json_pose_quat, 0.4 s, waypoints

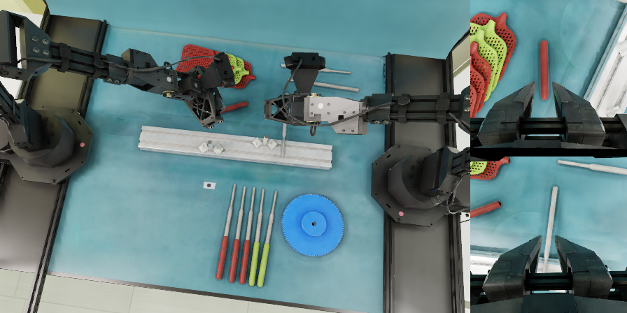R 137 -134 92, 40 9 -91, 13 -99 -5, 18. L 154 42 51, 22 -50 -84, -91 -41 1, 20. Camera -239 -27 897, 29 2 -96, 11 -99 1
{"right": {"position": [0.137, -0.134, 0.092], "rotation": [0.036, -0.976, -0.058, -0.205], "gripper": 0.018}, "left": {"position": [0.154, 0.042, 0.051], "rotation": [0.158, 0.806, -0.518, 0.239], "gripper": 0.020}}

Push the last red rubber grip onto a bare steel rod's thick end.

{"right": {"position": [0.144, -0.133, 0.054], "rotation": [0.018, -0.978, 0.011, -0.210]}, "left": {"rotation": [0.158, 0.806, -0.519, 0.238]}}
